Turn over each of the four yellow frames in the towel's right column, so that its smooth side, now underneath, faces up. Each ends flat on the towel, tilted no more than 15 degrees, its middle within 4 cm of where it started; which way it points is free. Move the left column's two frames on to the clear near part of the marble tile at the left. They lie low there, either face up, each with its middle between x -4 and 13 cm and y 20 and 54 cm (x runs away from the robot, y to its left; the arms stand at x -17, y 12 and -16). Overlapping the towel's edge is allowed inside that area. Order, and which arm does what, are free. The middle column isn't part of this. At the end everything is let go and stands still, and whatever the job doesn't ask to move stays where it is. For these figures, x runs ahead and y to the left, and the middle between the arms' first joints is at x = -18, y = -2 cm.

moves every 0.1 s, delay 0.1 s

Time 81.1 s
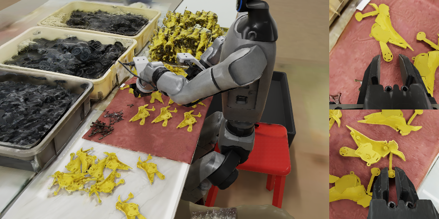C536 R513667506435573479469499595011e583618528 L478668499476578557593502537029e510619438

R497493499 L498491502
R497494499 L496493502
R497495500 L497492504
R497495499 L497493503
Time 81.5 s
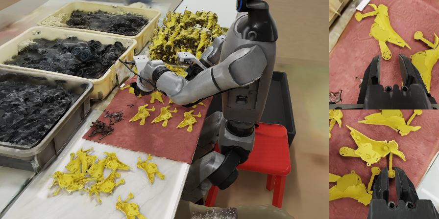C536 R513666507435573479469499595011e583618529 L479667499476579557593502537029e510619437

R496495500 L497493503
R497495499 L497495503
R497496499 L498497502
R498498499 L498498501
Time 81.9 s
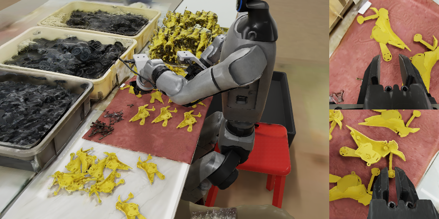C536 R513665506434572479469499595011e583618529 L478665500476578558593502537029e510619437

hold
hold
hold
hold
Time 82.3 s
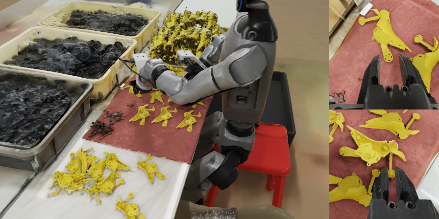C536 R513665506434572479469500595011e584618529 L478665500475578558593502537029e510618437

R500497500500500502490 L500497500501501497500
R499494501499500505490 L501494500503502495500
R498486501498498512490 L503486499506503490500
R495478501497497517490 L504481497509504486500
R493472502497496521490 L507474495511505482500
